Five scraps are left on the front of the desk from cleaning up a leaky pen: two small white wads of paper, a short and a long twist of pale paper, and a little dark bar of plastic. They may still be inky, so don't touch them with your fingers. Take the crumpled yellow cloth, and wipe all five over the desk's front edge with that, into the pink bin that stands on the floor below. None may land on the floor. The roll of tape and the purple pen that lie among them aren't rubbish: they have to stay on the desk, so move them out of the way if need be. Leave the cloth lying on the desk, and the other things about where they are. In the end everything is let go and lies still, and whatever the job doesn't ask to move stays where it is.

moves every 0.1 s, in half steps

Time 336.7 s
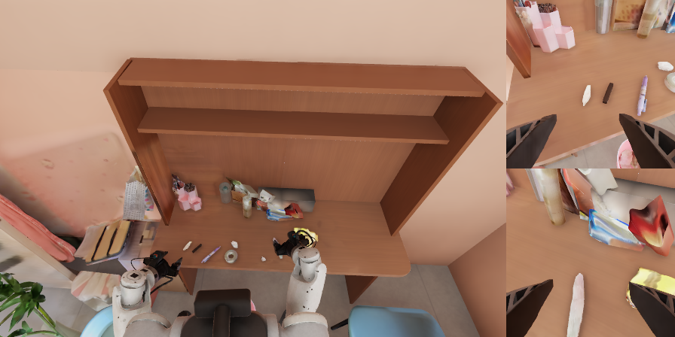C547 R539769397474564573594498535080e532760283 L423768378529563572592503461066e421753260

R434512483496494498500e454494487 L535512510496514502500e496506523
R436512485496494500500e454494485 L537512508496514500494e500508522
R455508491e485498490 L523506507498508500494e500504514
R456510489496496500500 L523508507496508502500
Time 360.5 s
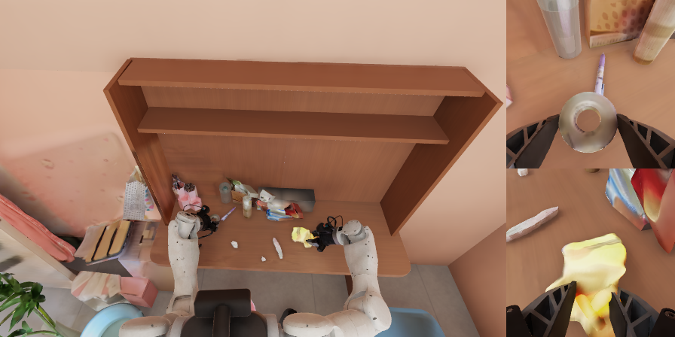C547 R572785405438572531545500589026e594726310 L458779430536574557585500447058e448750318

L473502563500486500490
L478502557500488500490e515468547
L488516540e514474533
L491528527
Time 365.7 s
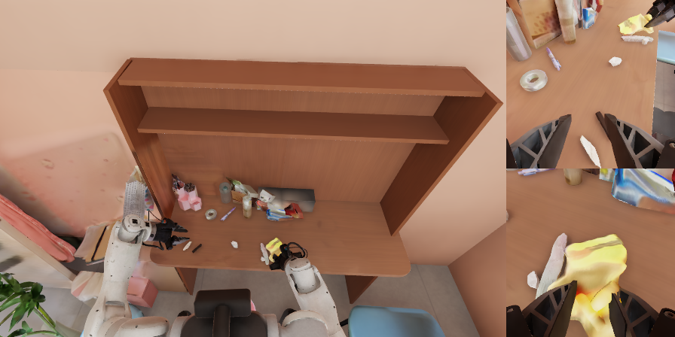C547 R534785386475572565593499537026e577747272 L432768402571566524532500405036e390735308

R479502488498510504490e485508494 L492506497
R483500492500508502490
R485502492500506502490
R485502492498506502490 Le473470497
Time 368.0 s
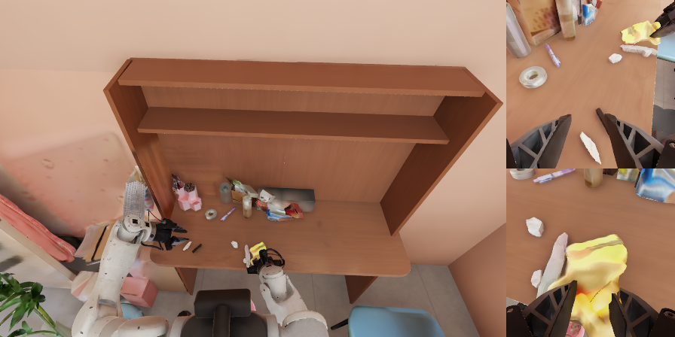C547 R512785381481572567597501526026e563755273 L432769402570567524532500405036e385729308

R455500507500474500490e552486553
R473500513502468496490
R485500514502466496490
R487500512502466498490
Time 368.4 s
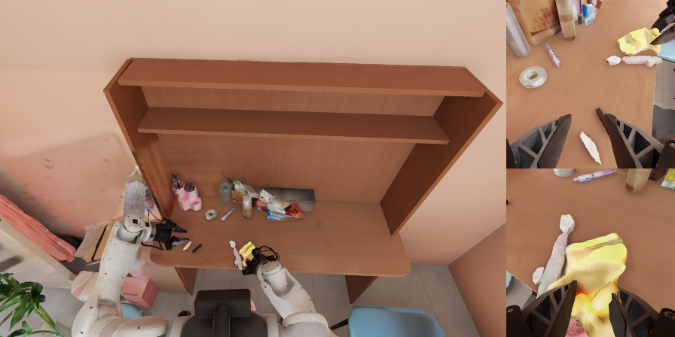C547 R504785381465572560588502548026e574750283 L432769402570567524532500405036e385729308

R491500511504468496490e576448564
R493500511504468496490e570444567
R497498512503466494490
R498498514502468496490
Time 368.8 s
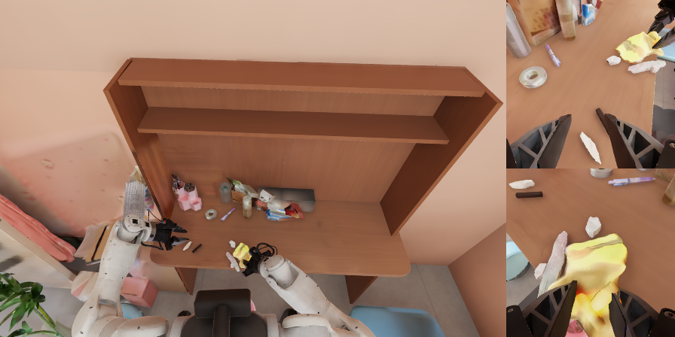C547 R499785381451572550573502569026e586741294 L432769402570567524532500405036e385729308

R493498513502468496490
R493498511504468496490
R489498507504468498490e521458548
R488498503502468498490e515462547
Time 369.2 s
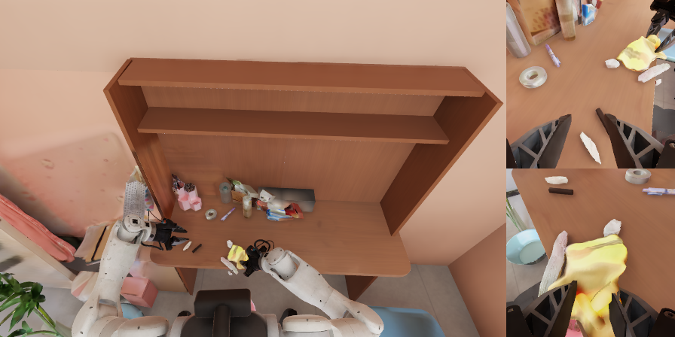C547 R495785380440572536553501585026e590734304 L432769402570567524532500405036e385729308

R488498499502468498490
R483498496502468498490
R492498499502482498490
R496498496502494498490
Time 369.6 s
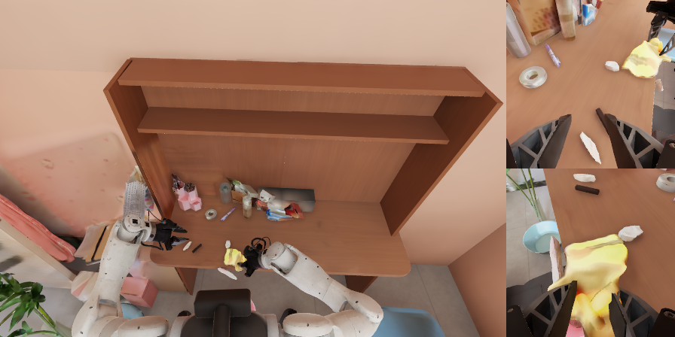C547 R492785378436572525537501593026e591730309 L432769402570567524532500405036e385729308

R493498489502496500490
R490498485502494500490
R493500489
R493500491500496500490
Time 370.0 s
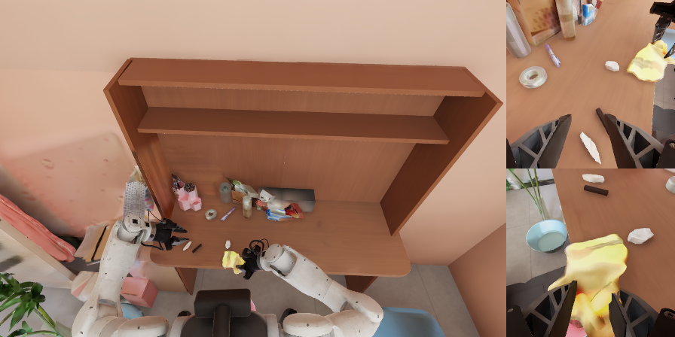C547 R490785376435572524535500594026e591730309 L432769402570567524532500405036e385729308

R493498493
R493498493
R493498493502496500490
R495500494
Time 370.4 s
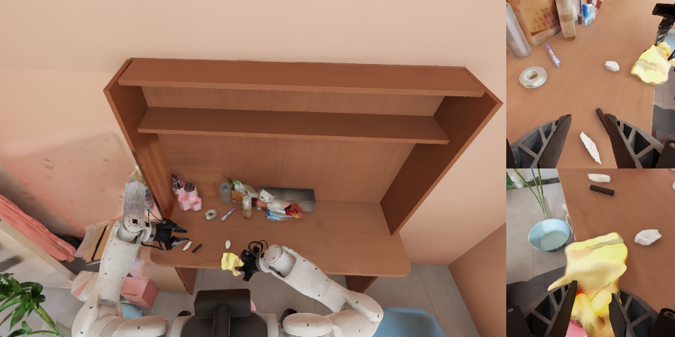C547 R489785374435572522533500595026e591730309 L432769402570567524532500405036e385729308

R498498498
hold
hold
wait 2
R526498517500502502490
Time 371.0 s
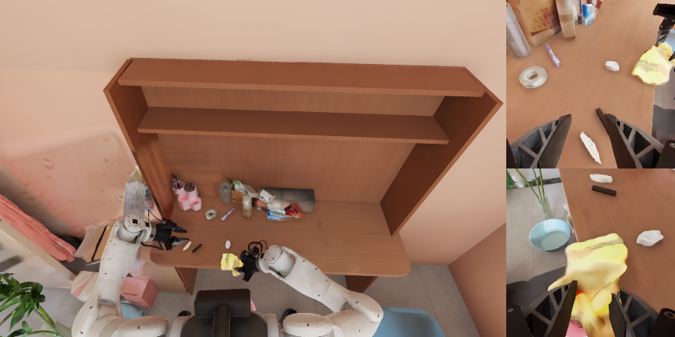C547 R489785374434572522532500595026e591730309 L432769402570567524532500405036e385729308

R552498532500504502490
R567502539500508498490
R552502551500506498490
R539502564500506498490
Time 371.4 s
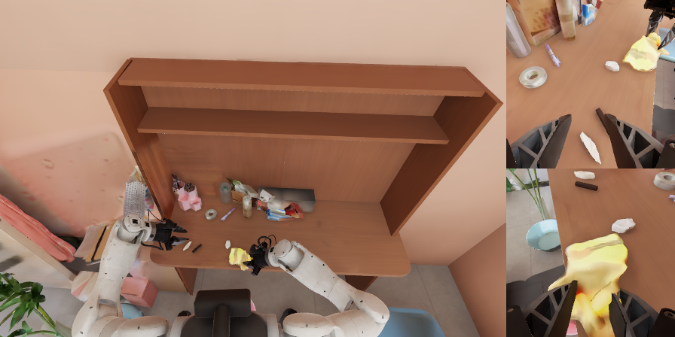C547 R499785381434572523535501594026e593727309 L432769402570567524532500405036e385729308

R534500569502508498490
R520500568
R508500574
R502498574502504500490
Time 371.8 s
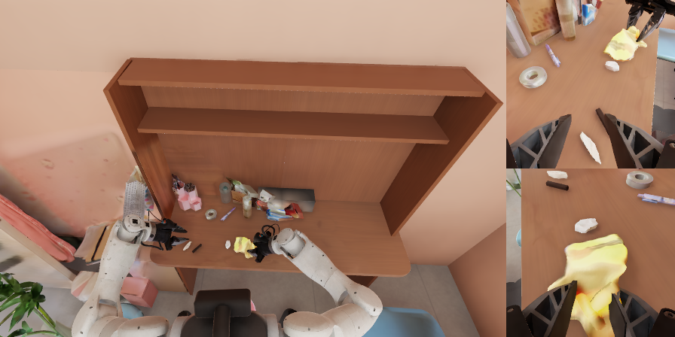C547 R503785395436572526537500593026e589727316 L432769402570567524532500405036e385729308

R492498573e458518541
R482500570e451518548
R475500567
R465498560
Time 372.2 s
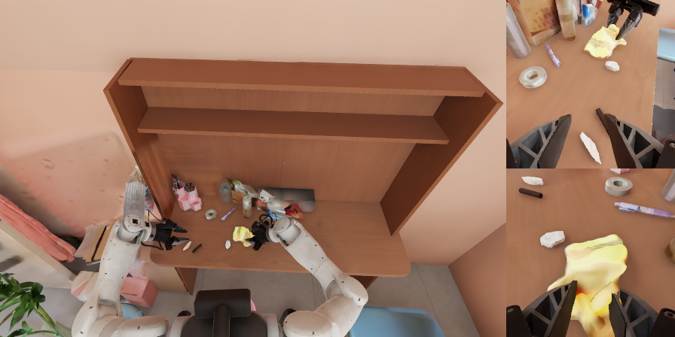C547 R500785409436572527538500592026e581729324 L432769402570567524532500405036e385729308

R454498559500496500490
R451498550500494500490
R453498525500492500490
R450498502500486500490
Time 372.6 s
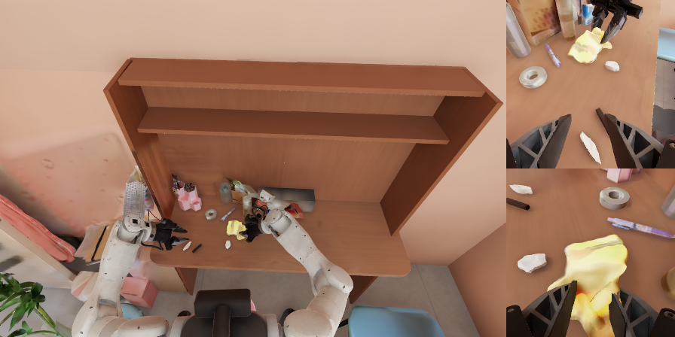C547 R492785416435572524534500594026e572729333 L432769402570567524532500405036e385729308

R458500487500476500490
R468498479500470500490
R478498484500468500490
R481498488500466500490
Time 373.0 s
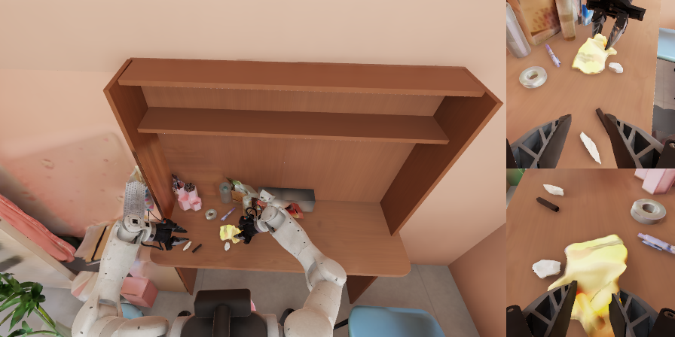C547 R486785412431572508512500599026e567726338 L432769402570567524532500405036e385729308

R483498490500468498490
R483498488500466498490
R485498470500472500490
R489498453500480500490e505512491
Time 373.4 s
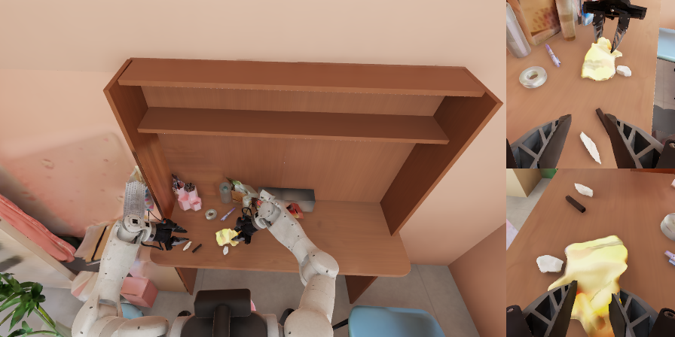C547 R483784407431572493490500599026e563724342 L432769402570567524532500405036e385729308

R497500436500490500490e531524470
R500504432
R506508429
R508504429
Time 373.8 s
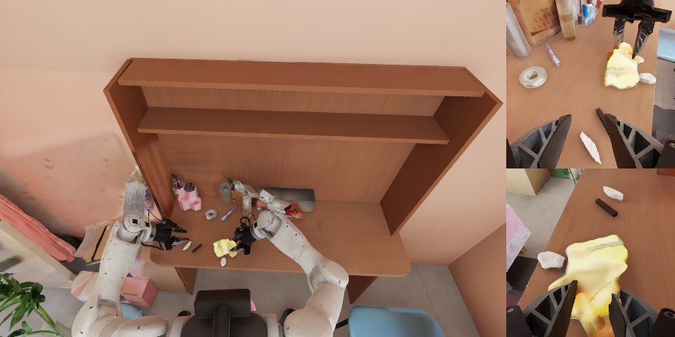C547 R482784393431572492487499599026e570728335 L432769402570567524532500405036e385729308

R507502457
R506504463
R504500461
R503502457
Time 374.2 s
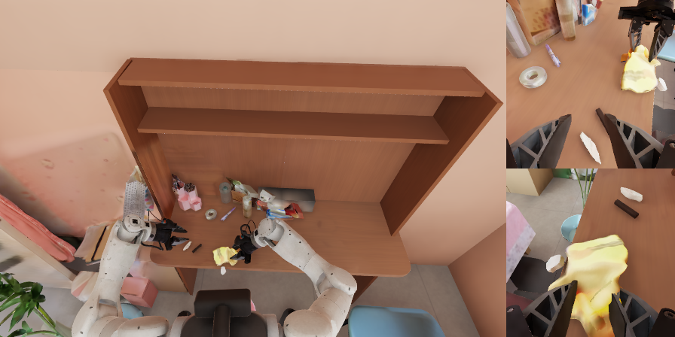C547 R482785384431572491487500599026e576729330 L432769402570567524532500405036e385729308

R505502477
R504502481
R502500480
R502500478
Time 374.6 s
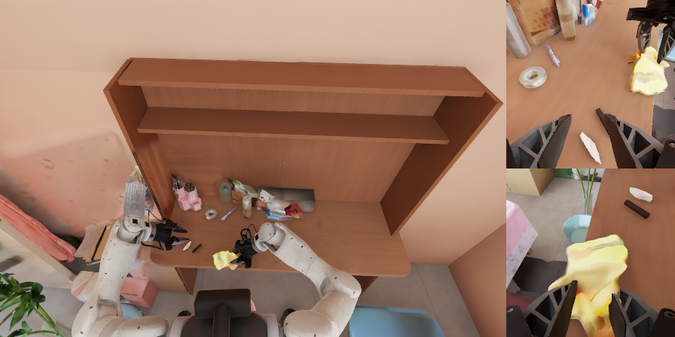C547 R483785380431572491487500599025e579729327 L432769402570567524532500405036e385729308

R502500484
R503500488
R501500490
R501500490
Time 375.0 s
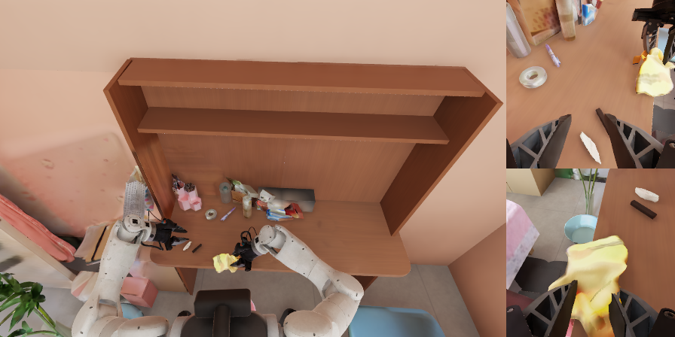C547 R483785377431572491487500599025e580729326 L432769402570567524532500405036e385729308

R501500490
R501500490
R501500494
hold
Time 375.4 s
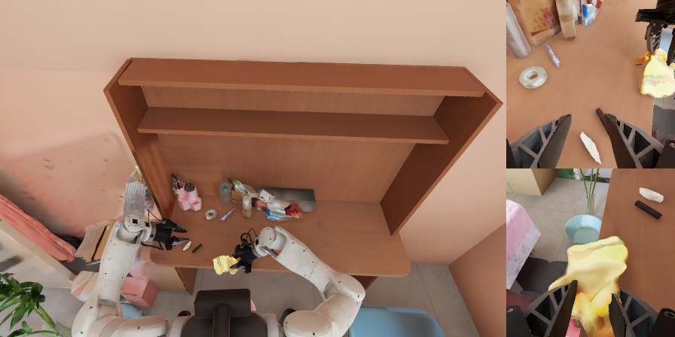C547 R483785375431572491487500599025e581730325 L432769402570567524532500405036e385729308

hold
hold
hold
R491500529500492500490
R482500558500484500490
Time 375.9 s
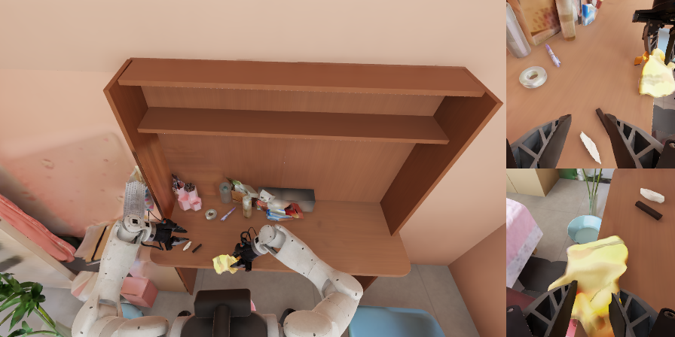C547 R482785378431572488483501599025e578729327 L432769402570567524532500405036e385729308

R479498563502488500490
R477498561502488500490
R478500559500484500490
R478498559502486498490
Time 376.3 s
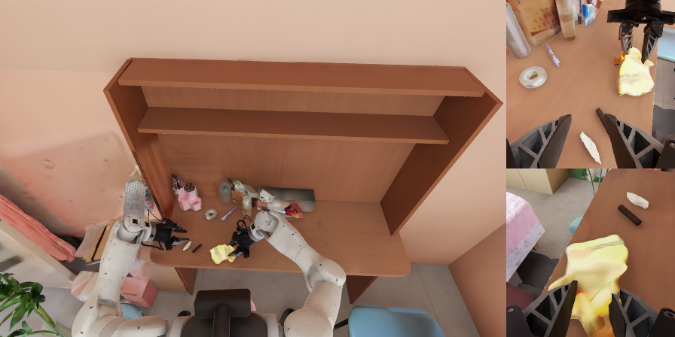C547 R479785390433572481474500596025e567727338 L432769402570567524532500405036e385729308

R484498536502492498490
R485498526502494500490
R489500525500492500490
R489500527500492500490
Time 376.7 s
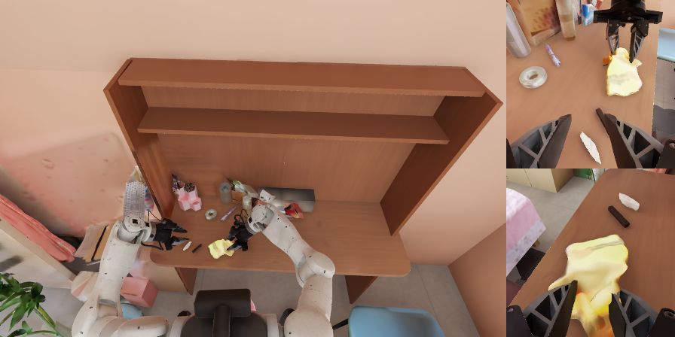C547 R477785396434572478469500595025e559725343 L432769402570567524532500405036e385729308

R489500523500494500490
R490500517
R491500513500496498490
R495500511
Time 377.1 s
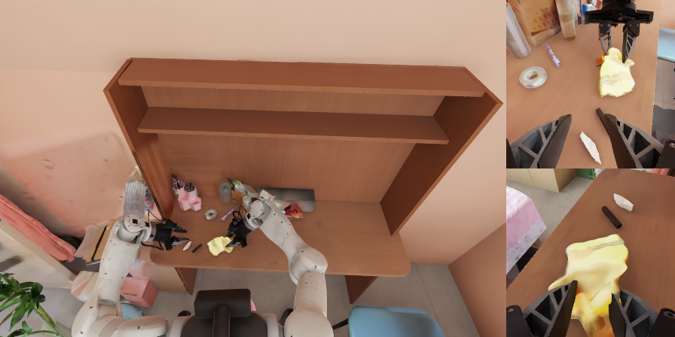C547 R476785400434572476466500594025e553723346 L432769402570567524532500405036e385729308

R495500511502496500490
R495500509e481480514
R495500509500496498490e479478514
R499500512
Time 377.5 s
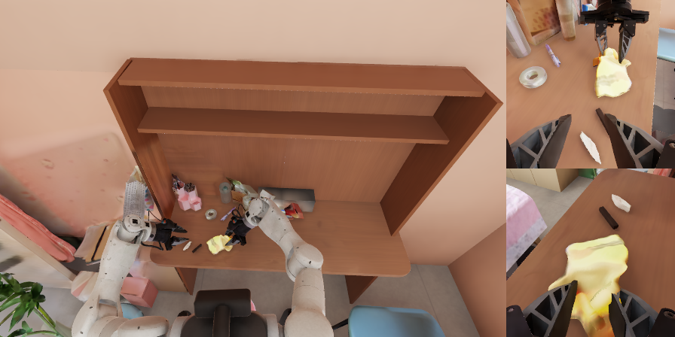C547 R475785402435572475465500594025e550720348 L432769402570567524532500405036e385729308

R499500506500498500517
R498500500500498500517
R500500498500498500514
hold
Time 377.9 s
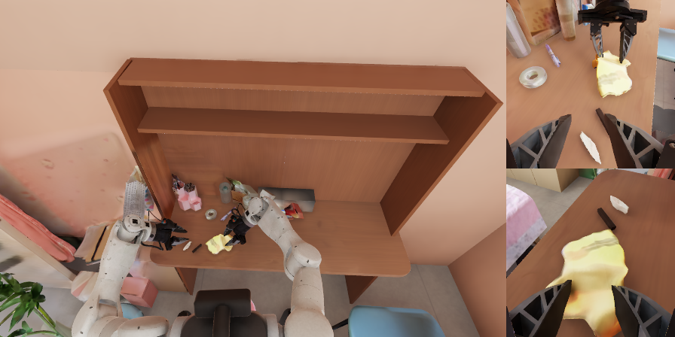C547 R474784402435572475464500593038e548719349 L432769402570567524532500405036e385729308

R502504498
R502504498
hold
hold
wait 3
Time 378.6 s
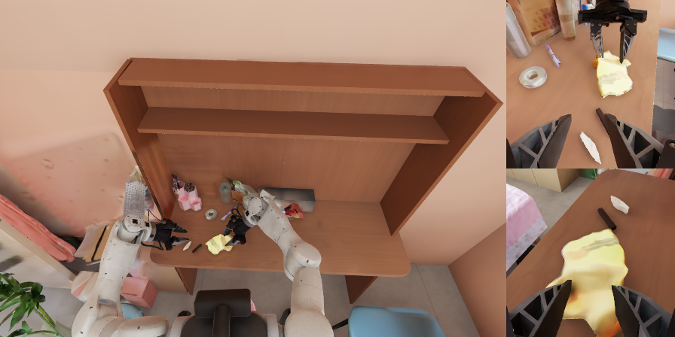C547 R474784402435571475464500593038e548719349 L432769402570567524532500405036e385729308

hold
hold
R512474501500502498511 L506500499
R524446501500502498511 L512500499
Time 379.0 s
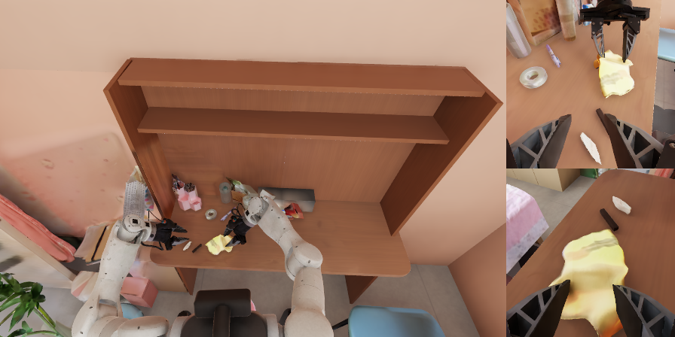C547 R476782401436572474464501593045e551719348 L432768402570567524532500405036e385729308

R529438509502502502508 L514500498
R543452505503510506500 L530502497e496494500
R560468493501518508500 L544502497e496496500
R567480490501520506500 L544502495
